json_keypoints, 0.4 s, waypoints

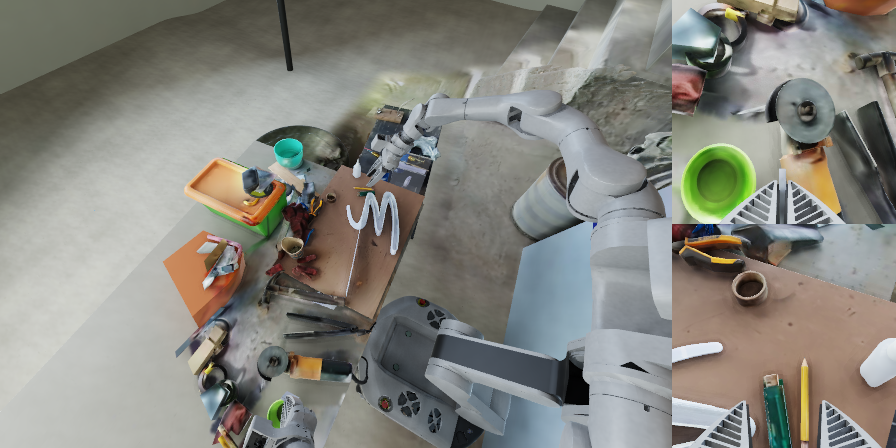R 579 -449 87, 38 26 -89, 41 -91 -9, 50. L 435 384 180, 39 -24 -89, 7 -95 29, 4. Camera 338 315 1007, 25 -46 -85, -88 -47 0
{"right": {"points": [533.6, -480.6, 193.3, 564.2, -417.5, 89.8, 593.3, -481.0, 83.5]}, "left": {"points": [388.3, 413.1, 287.1, 435.5, 372.4, 183.9, 433.7, 395.2, 176.9]}}

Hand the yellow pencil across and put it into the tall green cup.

{"right": {"points": [539.2, -486.2, 160.9, 574.4, -428.6, 55.4, 601.8, -494.7, 52.8]}, "left": {"points": [384.8, 436.1, 283.6, 429.8, 405.8, 176.1, 428.0, 425.2, 171.7]}}
